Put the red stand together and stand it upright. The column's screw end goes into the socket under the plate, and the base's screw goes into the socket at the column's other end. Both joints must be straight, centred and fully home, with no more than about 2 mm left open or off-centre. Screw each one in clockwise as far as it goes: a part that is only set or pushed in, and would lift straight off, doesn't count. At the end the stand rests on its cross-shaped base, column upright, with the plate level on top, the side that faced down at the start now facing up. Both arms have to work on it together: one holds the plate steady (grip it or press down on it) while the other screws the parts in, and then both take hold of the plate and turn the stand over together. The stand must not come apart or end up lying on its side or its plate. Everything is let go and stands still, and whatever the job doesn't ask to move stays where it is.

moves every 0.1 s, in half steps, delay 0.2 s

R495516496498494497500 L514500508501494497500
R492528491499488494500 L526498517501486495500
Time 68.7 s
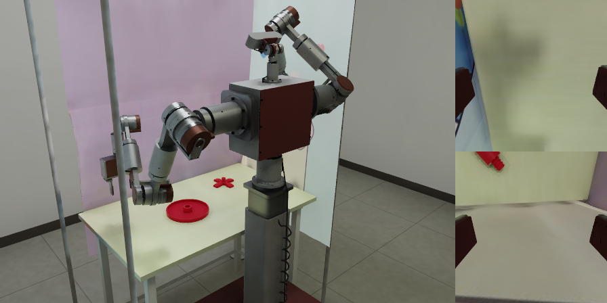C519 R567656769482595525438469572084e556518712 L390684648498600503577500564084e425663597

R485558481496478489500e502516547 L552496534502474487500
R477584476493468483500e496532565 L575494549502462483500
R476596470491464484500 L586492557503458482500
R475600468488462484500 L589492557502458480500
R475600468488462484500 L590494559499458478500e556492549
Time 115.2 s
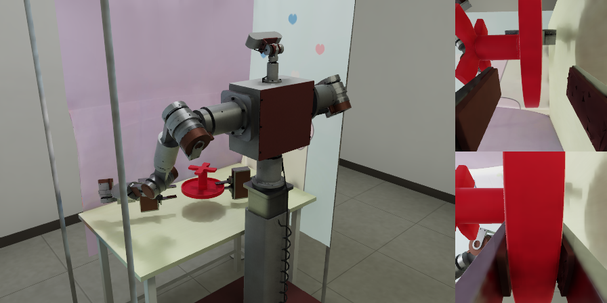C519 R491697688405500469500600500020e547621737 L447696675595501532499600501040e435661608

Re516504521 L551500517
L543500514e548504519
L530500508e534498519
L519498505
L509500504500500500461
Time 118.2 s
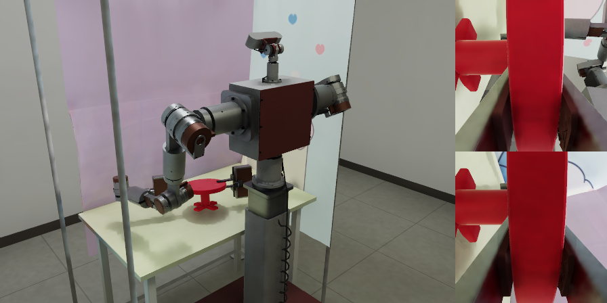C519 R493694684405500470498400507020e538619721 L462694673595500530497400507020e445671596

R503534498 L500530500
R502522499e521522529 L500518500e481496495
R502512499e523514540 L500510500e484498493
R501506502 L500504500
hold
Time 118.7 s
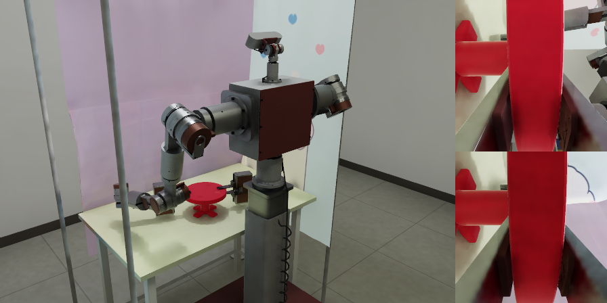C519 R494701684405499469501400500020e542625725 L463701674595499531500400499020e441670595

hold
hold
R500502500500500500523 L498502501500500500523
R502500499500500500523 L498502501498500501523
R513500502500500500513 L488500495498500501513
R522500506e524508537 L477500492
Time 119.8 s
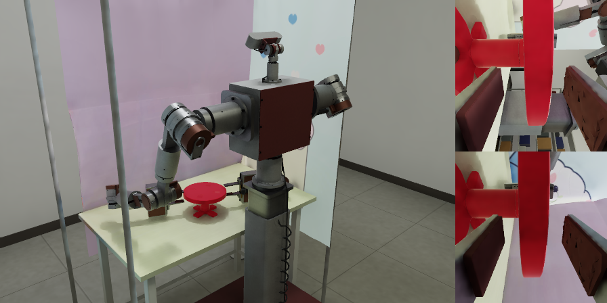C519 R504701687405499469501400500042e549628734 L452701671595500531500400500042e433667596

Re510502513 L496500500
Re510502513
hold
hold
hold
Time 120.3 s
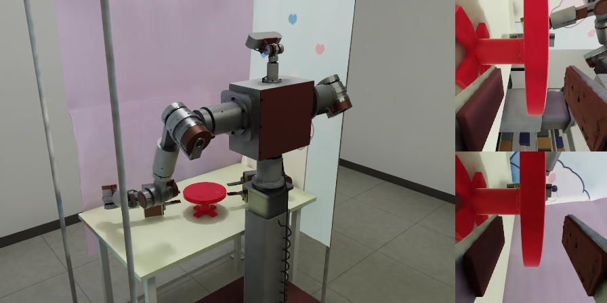C519 R506701688405499469501400500042e551629736 L451701670595500531500400500042e430665596

hold
hold
hold
hold
hold
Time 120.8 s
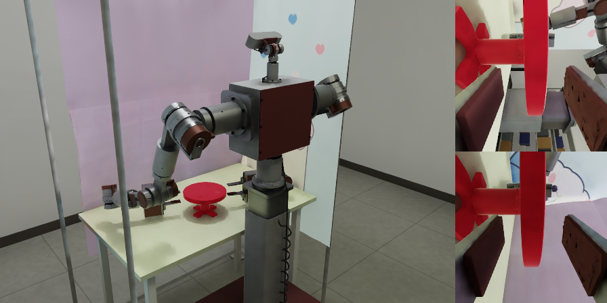C519 R506701688405499469501400500042e551629736 L451701670595500531500400500042e430665596

hold
hold
hold
hold
hold
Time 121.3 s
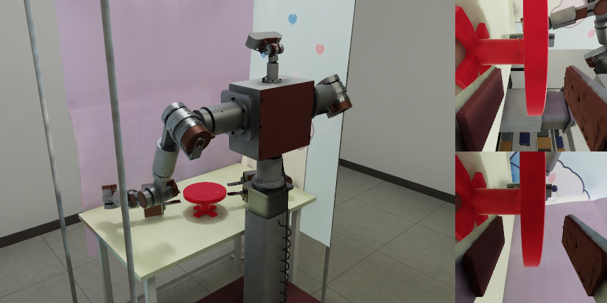C519 R506701688405499469501400500042e551629736 L451701670595500531500400500042e430665596

done
